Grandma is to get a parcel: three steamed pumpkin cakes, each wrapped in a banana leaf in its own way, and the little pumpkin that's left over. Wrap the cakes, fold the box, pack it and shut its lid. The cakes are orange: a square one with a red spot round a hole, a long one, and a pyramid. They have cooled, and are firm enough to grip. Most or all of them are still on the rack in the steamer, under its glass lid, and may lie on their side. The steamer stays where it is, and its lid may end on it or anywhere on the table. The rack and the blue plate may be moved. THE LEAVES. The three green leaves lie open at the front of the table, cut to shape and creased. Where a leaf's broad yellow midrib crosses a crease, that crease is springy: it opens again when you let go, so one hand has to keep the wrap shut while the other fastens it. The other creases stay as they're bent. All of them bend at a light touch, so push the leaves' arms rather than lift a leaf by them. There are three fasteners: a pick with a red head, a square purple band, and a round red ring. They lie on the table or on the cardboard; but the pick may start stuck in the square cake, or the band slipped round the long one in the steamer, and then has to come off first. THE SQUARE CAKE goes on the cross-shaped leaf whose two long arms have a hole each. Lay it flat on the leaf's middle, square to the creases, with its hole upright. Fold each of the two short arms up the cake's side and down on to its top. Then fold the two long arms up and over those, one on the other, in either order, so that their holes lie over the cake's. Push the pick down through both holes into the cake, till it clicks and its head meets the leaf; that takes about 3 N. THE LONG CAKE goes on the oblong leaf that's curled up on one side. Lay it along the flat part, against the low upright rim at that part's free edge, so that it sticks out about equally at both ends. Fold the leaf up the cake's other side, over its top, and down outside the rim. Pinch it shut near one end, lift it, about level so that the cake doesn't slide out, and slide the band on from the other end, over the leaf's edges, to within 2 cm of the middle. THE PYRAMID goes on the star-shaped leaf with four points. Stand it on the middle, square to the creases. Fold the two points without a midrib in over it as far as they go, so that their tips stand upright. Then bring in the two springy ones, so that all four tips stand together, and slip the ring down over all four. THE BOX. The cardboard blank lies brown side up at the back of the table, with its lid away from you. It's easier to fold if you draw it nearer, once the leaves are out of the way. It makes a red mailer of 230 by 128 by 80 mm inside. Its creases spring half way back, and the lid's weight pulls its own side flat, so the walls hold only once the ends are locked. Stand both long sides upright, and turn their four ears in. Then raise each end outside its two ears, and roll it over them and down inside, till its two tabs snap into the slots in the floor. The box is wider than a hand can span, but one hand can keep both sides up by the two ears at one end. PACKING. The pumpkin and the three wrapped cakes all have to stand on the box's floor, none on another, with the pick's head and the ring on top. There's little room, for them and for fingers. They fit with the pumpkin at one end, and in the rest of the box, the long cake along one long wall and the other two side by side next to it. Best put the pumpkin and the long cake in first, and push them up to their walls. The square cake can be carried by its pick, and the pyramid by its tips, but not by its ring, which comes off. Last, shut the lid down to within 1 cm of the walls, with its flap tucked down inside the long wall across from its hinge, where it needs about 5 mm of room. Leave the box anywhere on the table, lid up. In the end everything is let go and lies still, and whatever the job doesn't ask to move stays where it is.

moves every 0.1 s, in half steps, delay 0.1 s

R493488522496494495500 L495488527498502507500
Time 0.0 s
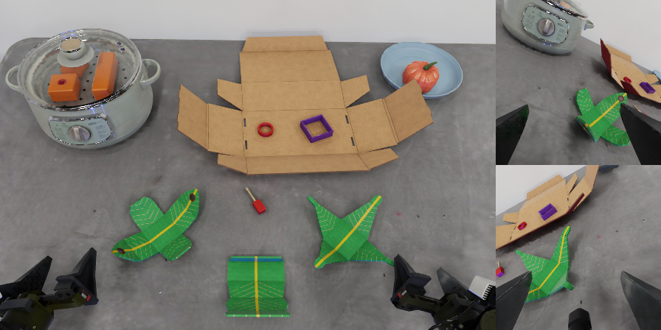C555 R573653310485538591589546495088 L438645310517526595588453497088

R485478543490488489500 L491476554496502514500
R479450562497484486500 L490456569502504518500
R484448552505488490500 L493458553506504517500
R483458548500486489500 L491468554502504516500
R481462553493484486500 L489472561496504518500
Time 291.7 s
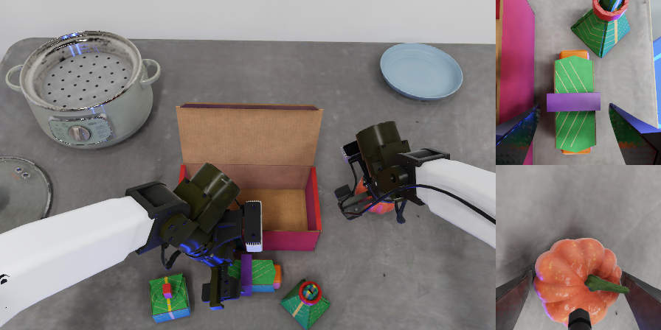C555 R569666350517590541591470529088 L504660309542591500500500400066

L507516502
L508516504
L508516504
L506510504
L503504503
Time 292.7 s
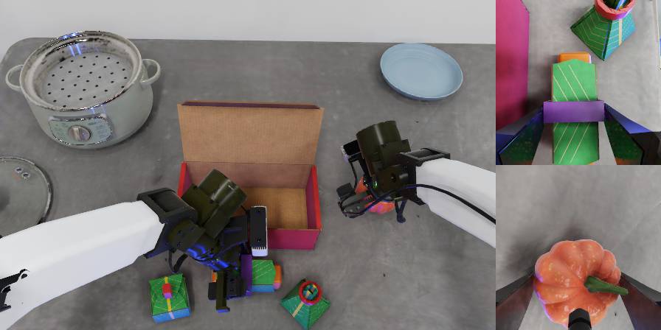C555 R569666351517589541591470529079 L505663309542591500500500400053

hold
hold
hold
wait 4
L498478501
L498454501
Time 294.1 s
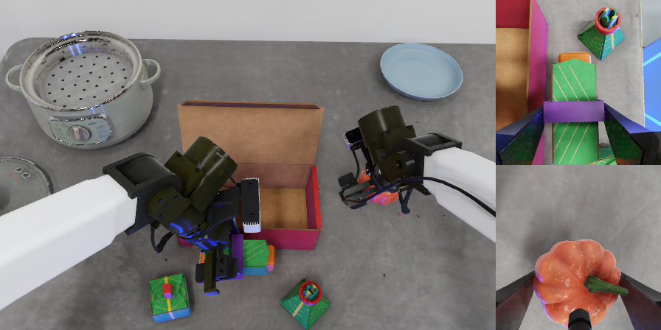C555 R566655349517589542591470527079 L500644310540592503503502400053

R472438455497520499490 L462464494497478497490
R479454465497516499490 L475484496497476497490
R469462471497516499490 L472486504499472496490
R453464474500516500490 L465488510501468496490
R456474477500514500490 L470488511501472496490
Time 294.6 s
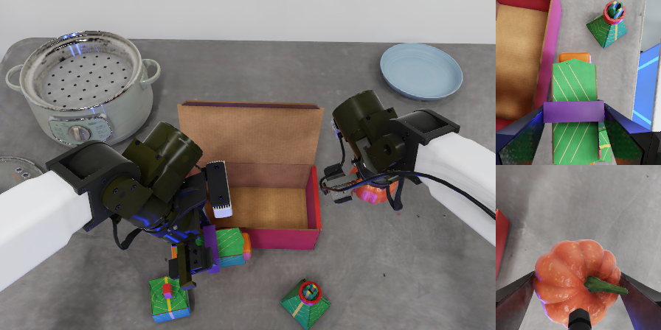C555 R557642343521589539594470517079 L491638310539592508519500402053

R454490482497514499490 L470488511502472495490
R444498490497514497490 L466488512502468495490
R451502492499510498490 L472488512502474495490
R452502491499510498490 L470488512502472495490
R444500496499512498490 L464488513502468495490
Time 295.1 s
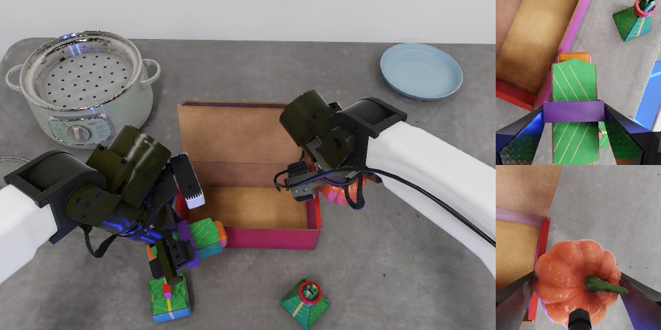C555 R543640340523590537595471511079 L482638312536592516541500409053

R449504494499510498490 L470488511502474495490
R451506492499510496490 L470488512502472495490
R446502496501512496490 L466488512502468495490
R452504496501510496490 L470488512505472496490
R453504493499510496490 L469488513505472496490
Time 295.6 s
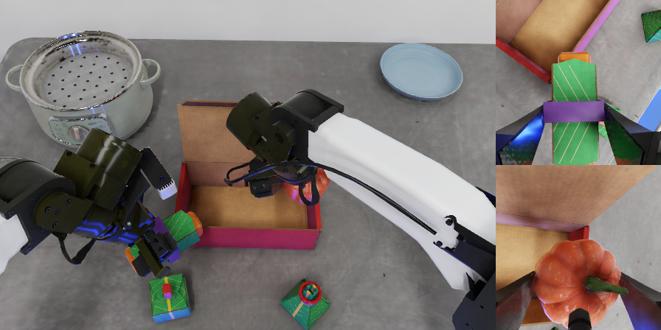C555 R527640340525590536596471505079 L473637313531592525562500422053

R450502496501510496490 L467488514505472496490
R453504493499508496490 L469488513505474496490
R480504492499506496490 L469488513503472497490
R504502494499506496490 L467488514503472497490
R508502497 L468490511503474497490
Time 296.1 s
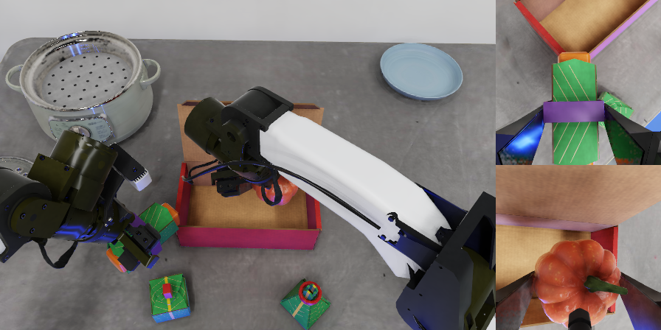C555 R518641340526590534596472501079 L465637315525592530576500435053

R506502498 L481492507503484497490
R506502498 L486490507503486497490
R508504497 L486490507505486496490
R508504497 L483490506506484498490
R508504497 L484490508506486498490
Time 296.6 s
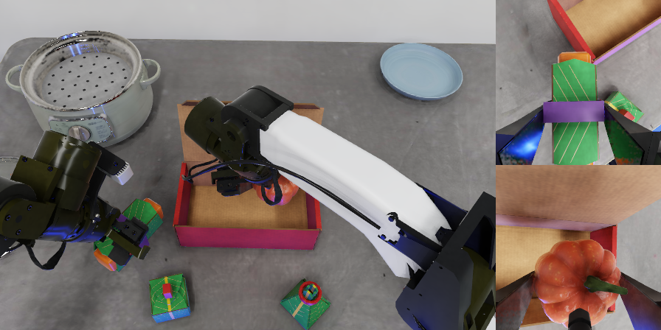C555 R518640340527590534596472500079 L460637316521592533584500446053

R508504497 L484488510506486498490
R508504497 L486488509504486499490
R508504497 L488488508503490497490
R508504497 L494490506505494496490
R508504497 L499490504505498496490
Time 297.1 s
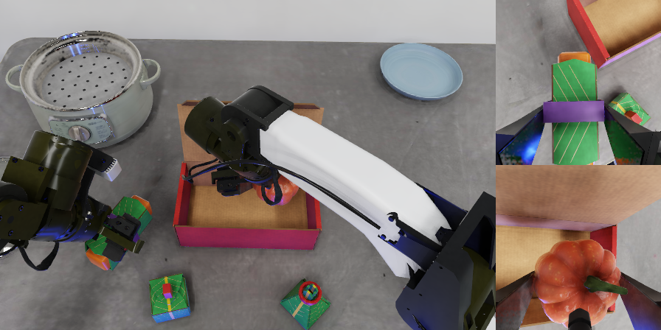C555 R518640340527590534596472500079 L457637317518592535589501454053

R506504498 L502490506
R504502501 L503488508
L505488507
L504488505
L504488505
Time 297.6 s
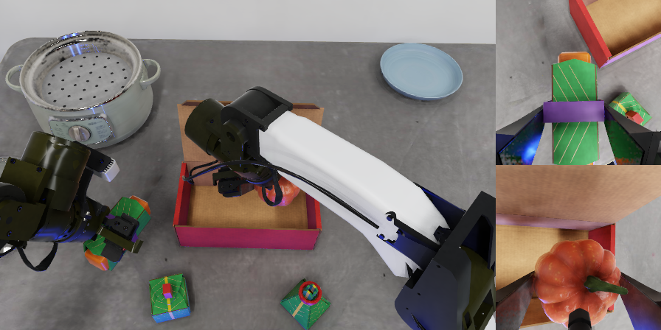C555 R519641340528590534595470499079 L456637317518592536589501454053

L504488505
L504488505
L505488507
L505488507
L504488505
L504488505
L504488505
L504490505
L504490505
L504490505
L505488507
L505488507
L504490505
L503492503
L504492505
L502492506
L503492503
L503492503
R504530499 L501492504
R509558497 L501492504
R506548500 L503492503
R502540506 L503492503
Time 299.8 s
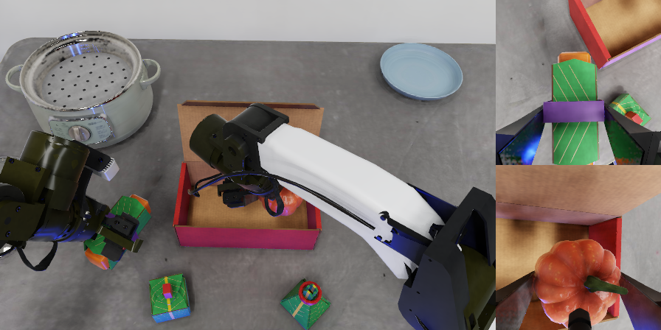C555 R520649339531590532595468500079 L456637317518592536589500454053

R504550505 L503492503
R507562502 L503492503
R505560502 L501492504
R501546504 L503494503
R501534504 L501496504
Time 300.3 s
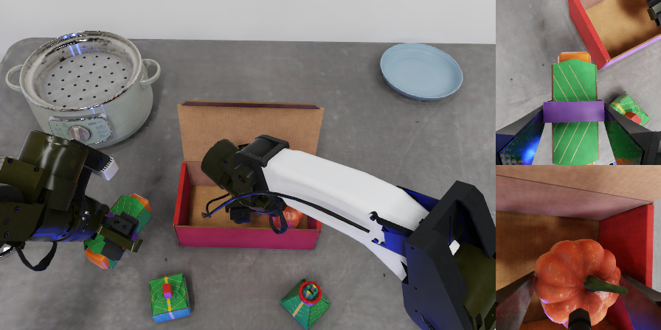C555 R523662339530590533595469499079 L456636317519591537589500454053

R499518503 L501498504
R498506501 L501496504
R498502501500498500514 L501496502
R498502501500498500507
R497502499500498500505
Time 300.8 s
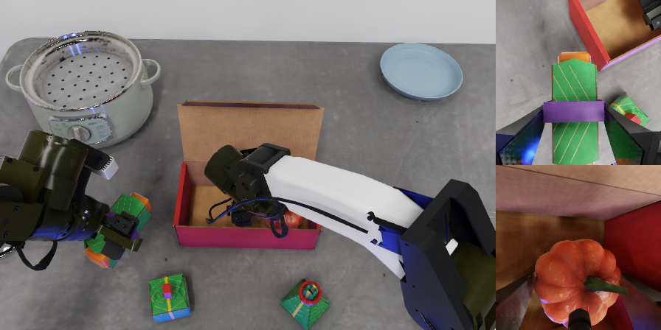C555 R523665340529590534595470499082 L457636317519591537589500454053

R499502498
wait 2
R495486491
R491472486
R481448477
R477430472
R483434474
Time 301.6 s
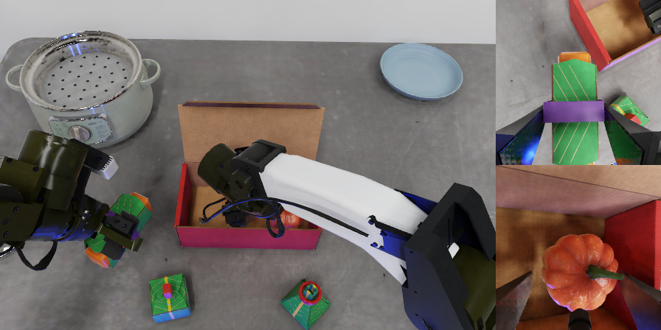C555 R520658337529589534595470500085 L457636317519591537589500454053

R488436470
R487434469
R484426465
R491450475
R505464465501490504495
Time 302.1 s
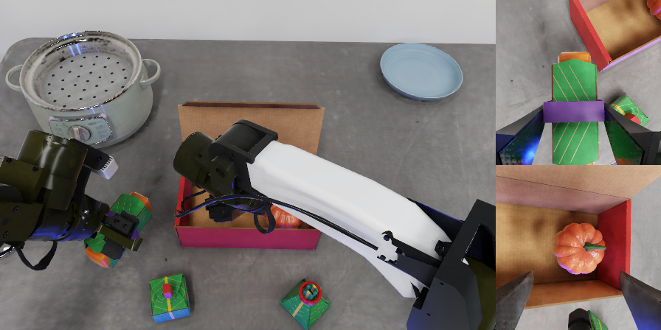C555 R516645332528589535595470500085 L457636317519591537589500454053

R513468453501478510495
R512470449505470515489 L527500516500492500490
R510486456504470518491 L553502530500484500490
R508498463503474514495 L559502535500480500490
R508496463503472516492 L554502534501476502490
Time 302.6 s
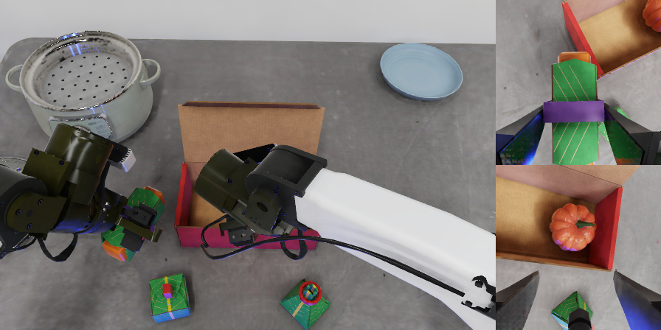C555 R520640321517590540596476515073 L464636321518591538591499458053

R511496460503470516492 L555500536501476502490
R510494463503472516495 L552502535501478502490
R508494461503472516492 L552504535501476502490
R511496458503470516493 L555502536501476502490
R510496461503472516500 L552504533501478502490
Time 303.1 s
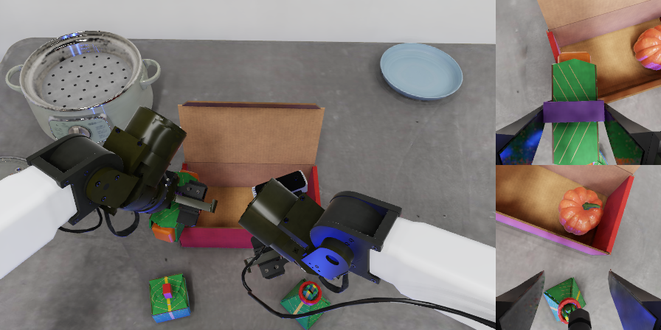C555 R526640312500590544593484533061 L478636329513591540596499472053

R508494461503470516491 L549504532501478504490
R508494457503468516492 L552506533499476504490
R509494459503470516495 L548506530499476504490
R510494461505472515492 L545506527499478504490
R508494463505474515492 L539506527500480506490
